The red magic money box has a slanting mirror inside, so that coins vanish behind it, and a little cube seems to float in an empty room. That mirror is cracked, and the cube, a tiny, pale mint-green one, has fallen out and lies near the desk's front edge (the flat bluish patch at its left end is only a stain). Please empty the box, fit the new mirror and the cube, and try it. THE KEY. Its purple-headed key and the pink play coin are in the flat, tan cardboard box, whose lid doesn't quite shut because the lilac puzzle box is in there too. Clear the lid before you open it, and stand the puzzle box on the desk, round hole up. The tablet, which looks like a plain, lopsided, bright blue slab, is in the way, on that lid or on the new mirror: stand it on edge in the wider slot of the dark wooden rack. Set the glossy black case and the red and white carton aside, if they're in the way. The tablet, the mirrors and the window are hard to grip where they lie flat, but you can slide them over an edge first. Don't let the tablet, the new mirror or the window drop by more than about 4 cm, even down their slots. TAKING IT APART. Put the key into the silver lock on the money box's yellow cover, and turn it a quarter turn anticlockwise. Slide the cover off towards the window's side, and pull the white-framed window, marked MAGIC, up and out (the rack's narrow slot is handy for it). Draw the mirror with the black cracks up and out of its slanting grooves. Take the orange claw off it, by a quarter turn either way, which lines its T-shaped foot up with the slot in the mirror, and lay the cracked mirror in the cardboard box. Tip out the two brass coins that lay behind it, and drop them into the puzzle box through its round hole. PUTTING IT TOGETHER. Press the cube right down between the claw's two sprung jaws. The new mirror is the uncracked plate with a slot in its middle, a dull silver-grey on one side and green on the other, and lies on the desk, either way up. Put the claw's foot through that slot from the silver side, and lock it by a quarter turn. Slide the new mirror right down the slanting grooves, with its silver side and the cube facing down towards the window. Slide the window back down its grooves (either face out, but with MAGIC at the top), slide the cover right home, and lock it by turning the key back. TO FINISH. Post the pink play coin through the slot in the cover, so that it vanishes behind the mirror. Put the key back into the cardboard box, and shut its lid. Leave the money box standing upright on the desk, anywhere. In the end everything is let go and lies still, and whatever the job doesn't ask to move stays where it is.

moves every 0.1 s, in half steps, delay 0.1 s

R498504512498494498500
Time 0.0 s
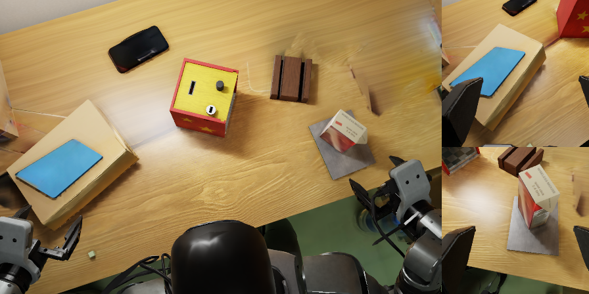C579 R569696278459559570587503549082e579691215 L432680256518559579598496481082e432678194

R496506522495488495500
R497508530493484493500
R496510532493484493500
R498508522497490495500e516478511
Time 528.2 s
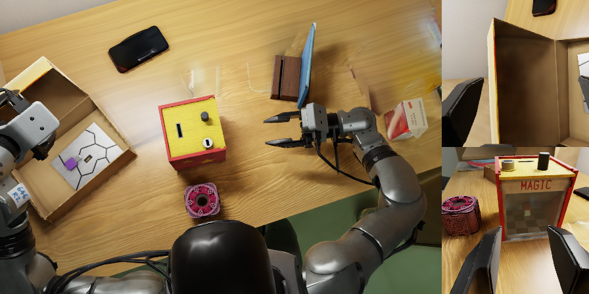C579 R521708296401513491491501600036e575679262 L420681300506570571553558439080e425672229

hold
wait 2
L482516519
L466528541
L467526537
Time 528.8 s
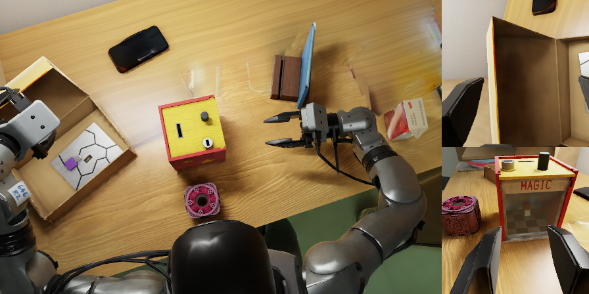C579 R521708296401513491491501600036e575679262 L418682303506569572553559439080e426672231

L465536536498500500500
L460540544
L469532537
L471532527
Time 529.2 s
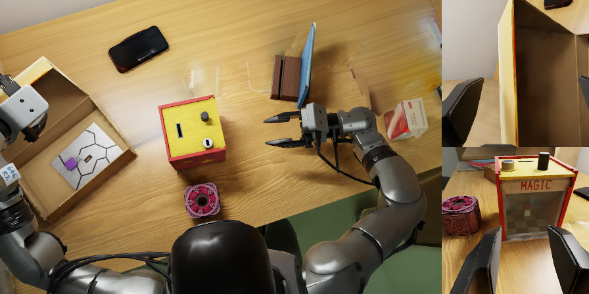C579 R521708296401513491491501600036e575679262 L412686309506569572554558439080e428673238

L475530528
L485524526
L492522513
L499518504
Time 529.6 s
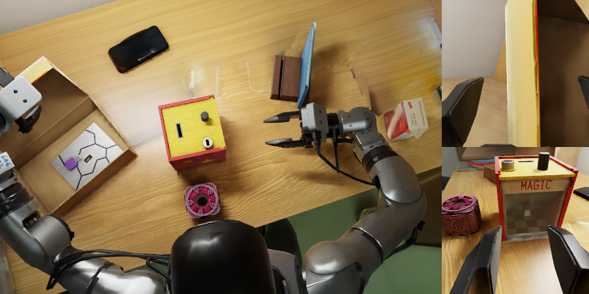C579 R521708296401513491491501600036e575679262 L408691313505570571554558439080e430672243

L507512505
L512518502
L516526501
L524522492
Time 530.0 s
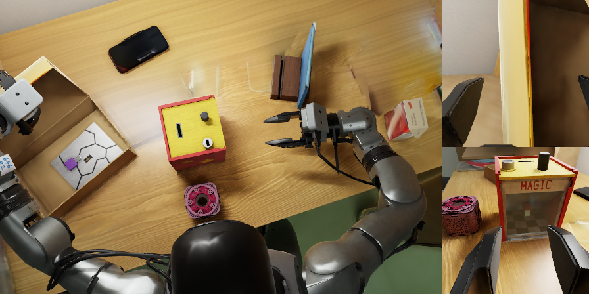C579 R521708296401513491491501600036e575679262 L407693313503569572553560440080e430674242

L531518485497502495500
L546508468497502493500
L559494454499502494500
L553484467501504494500
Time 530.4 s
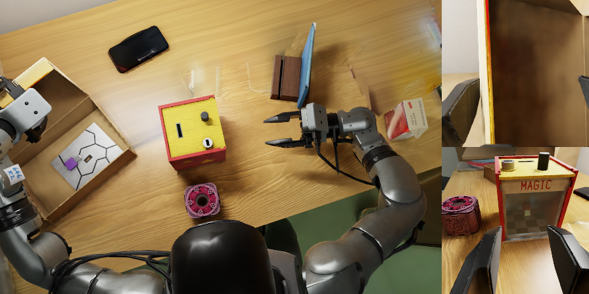C579 R521708296401513491491501600036e575679262 L410695309502569572553560440081e428676236

L550488472499504494500e491490462
L543490475501504494500e492488464
L540494471
L539492474505504495500
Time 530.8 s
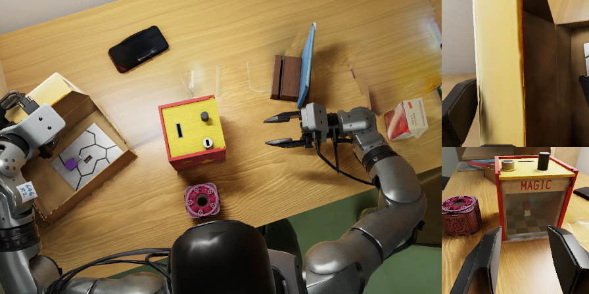C579 R521708296401513491491501600036e575679262 L417695302503572570553558438082e426676227

L545494463505504493500
L553496453506504491500
L542490467505504493500
L532482481509504494500
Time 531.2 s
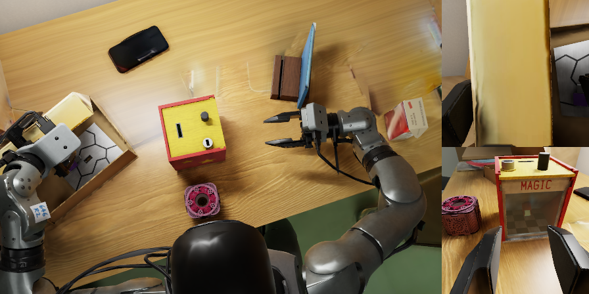C579 R521708296401513491491501600036e575679262 L424698294507573568554555436082e425677219

L526492482507502493500
L527510472501502492500
L530514471501504492500
L527518472501504492500
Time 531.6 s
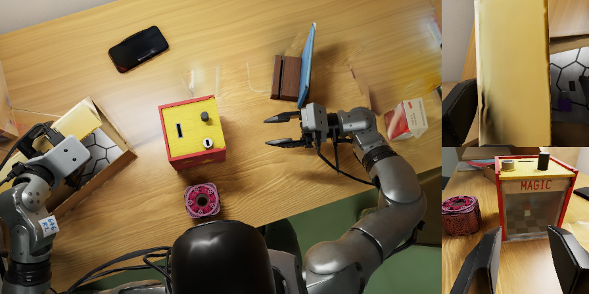C579 R521708296401513491491501600036e575679262 L430699289512571570555553436082e426680214

L525518474501504492500
L523520476501504492500
L523526476501504492500
L521530475501504492500
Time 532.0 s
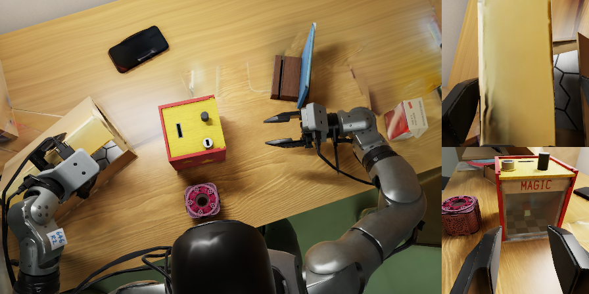C579 R521708296401513491491501600036e575679262 L435703284518570569557550435082e428685210

L520530477501504492500
L518530481502504490500
L517532483500504490500
L517542483500504490500
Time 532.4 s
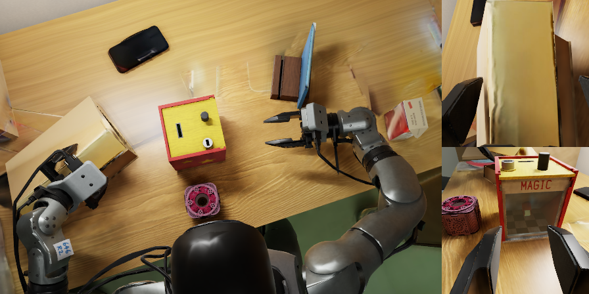C579 R521708296401513491491501600036e575679262 L438708281523569569558547434082e431689206

L518550481498504489500
L517550483498504487500
L512532488499504492500
L510528490499504494500
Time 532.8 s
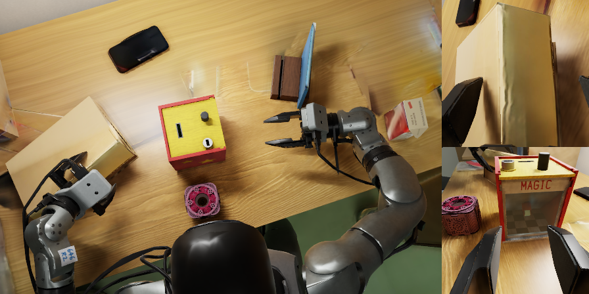C579 R521708296401513491491501600036e575679262 L440715279528567569560544433082e434693202

L510528490499504494500
L510530490497502493500
L510526492497502493500
L510522492
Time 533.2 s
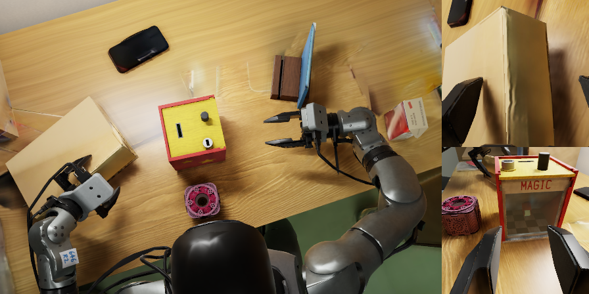C579 R521708296401513491491501600036e575679262 L441719278531566568559542432082e436694201

L508520491
L508518491499502496500
L508518491
L508518491499500494500
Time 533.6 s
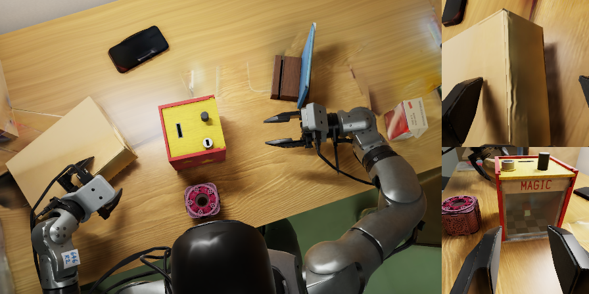C579 R521708296401513491491501600036e575679262 L442721277533566568560542431082e437695201

L507514493
L507510493
L505506495
L505506495
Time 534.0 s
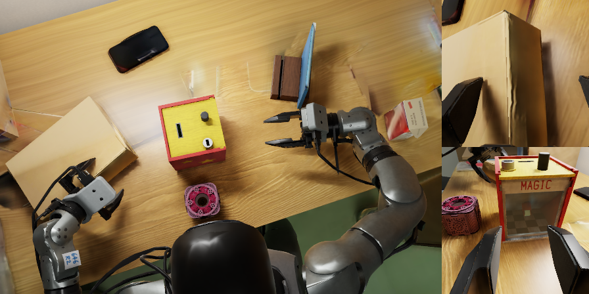C579 R521708296401513491491501600036e575679262 L442723277533565568560541431082e437696200

L505506495
L505504495
L505504495
L507504495
L505504495
L505504495
L505504495
L505504495
L505504495
L505504497
L504502499
L504502499
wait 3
L502504498
L502508498
L502512498
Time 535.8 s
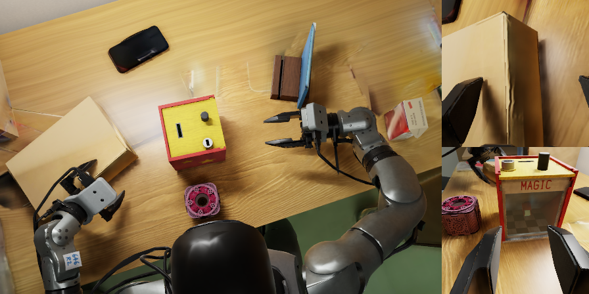C579 R521708296401513491491501600036e575679262 L443723276534565568561540431082e438696200

L500516498
L500516498
L500514498
L500514498
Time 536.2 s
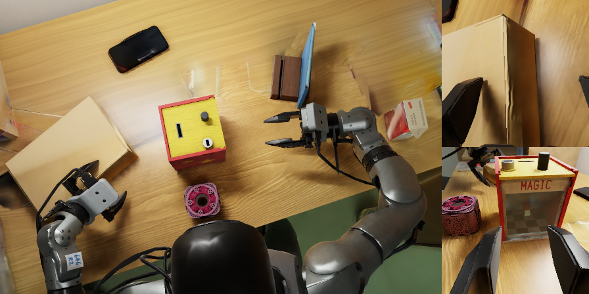C579 R521708296401513491491501600036e575679262 L443725276534565568561540431082e438696200

L500514498
L501516496
L501514496
L500500500500500500500
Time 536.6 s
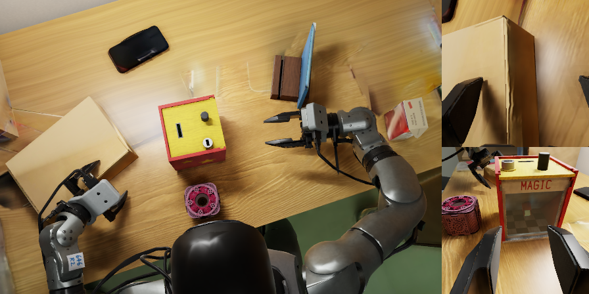C579 R521708296401513491491501600036e575679262 L443727277534564569560542432082e439697199

hold
hold
hold
L499486494
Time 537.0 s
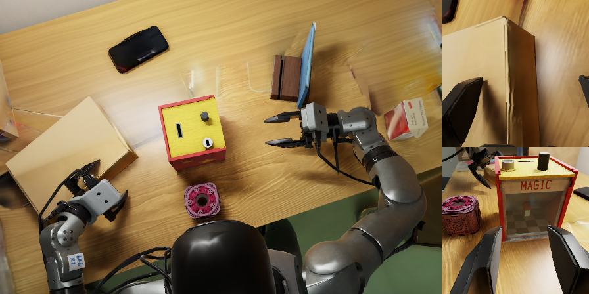C579 R521708296401513491491501600036e575679262 L443727277534564569560542432082e439697199

L497470491494500499500
L496458487
L494456487
L488444478
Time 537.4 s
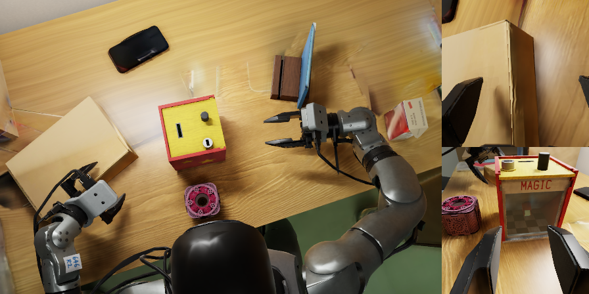C579 R521708296401513491491501600036e575679262 L443722274534566567560539430082e438694198

L483428473
L487444481
L493468495
L498490500
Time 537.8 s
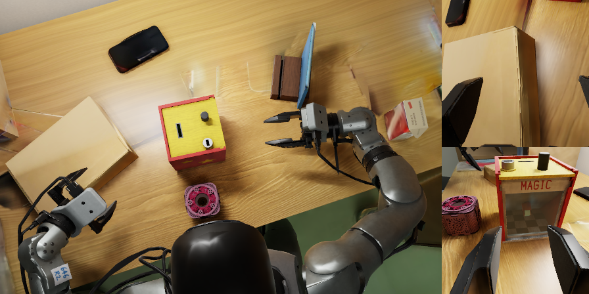C579 R521708296401513491491501600036e575679262 L441713270534566567560539431082e437692196

L498496500
hold
hold
hold
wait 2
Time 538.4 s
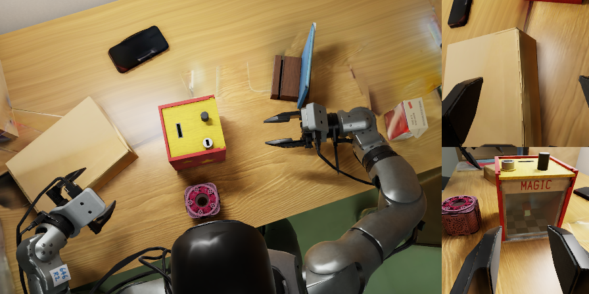C579 R521708296401513491491501600036e575679262 L441713270534566567560540431082e437691196

hold
hold
hold
hold
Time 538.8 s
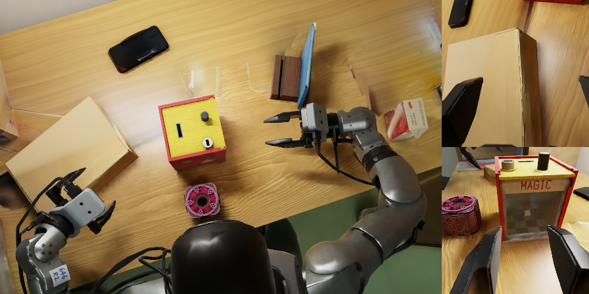C579 R521708296401513491491501600036e575679262 L441713270534565567560540431082e437691196

hold
hold
hold
hold
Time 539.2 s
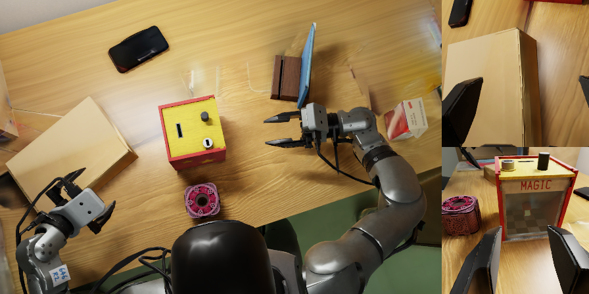C579 R521708296401513491491501600036e575679262 L441713270534565567560540431082e437691196

done
